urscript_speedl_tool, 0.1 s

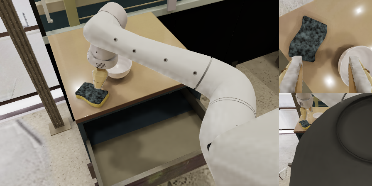R -147 576 611, -24 93 29, 10 -28 96, 88. Camera 939, 0 74 67, 100 0 0

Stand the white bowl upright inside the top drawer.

speedl(in_tool([-0.100, 0.048, -0.011, -0.03, -0.01, -0.73]), a=5)
rq_move(127)
